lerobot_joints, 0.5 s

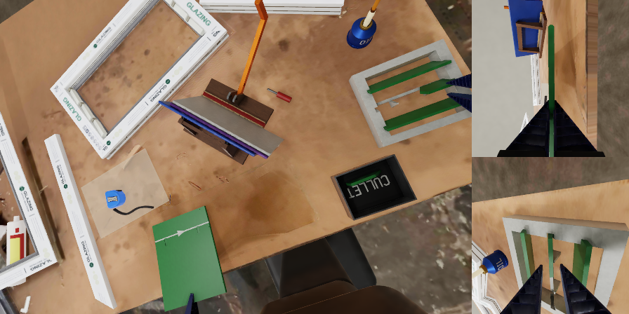R joints 21 -49 -33 -111 -66 69 -8, 293 -501 68, 50 -4 -87, -86 7 -50, 27. L joints 23 72 -87 -98 -121 90 28, 58 292 62, 89 -38 -26, -27 1 -96, 7. Camera 258 -78 692, 16 17 -97, -39 -89 -22
{"right_j1.pos": 20.9, "right_j2.pos": -49.1, "right_j3.pos": -33.4, "right_j4.pos": -111.0, "right_j5.pos": -66.3, "right_j6.pos": 69.3, "right_j7.pos": -8.1, "right_grip.pos": 26, "left_j1.pos": 23.2, "left_j2.pos": 72.2, "left_j3.pos": -87.1, "left_j4.pos": -97.8, "left_j5.pos": -121.2, "left_j6.pos": 89.7, "left_j7.pos": 28.2, "left_grip.pos": 7}

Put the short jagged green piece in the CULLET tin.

{"right_j1.pos": 17.5, "right_j2.pos": -48.5, "right_j3.pos": -29.3, "right_j4.pos": -107.2, "right_j5.pos": -64.0, "right_j6.pos": 67.2, "right_j7.pos": -8.9, "right_grip.pos": 26, "left_j1.pos": 23.2, "left_j2.pos": 72.3, "left_j3.pos": -87.1, "left_j4.pos": -97.8, "left_j5.pos": -121.2, "left_j6.pos": 89.7, "left_j7.pos": 28.2, "left_grip.pos": 0}
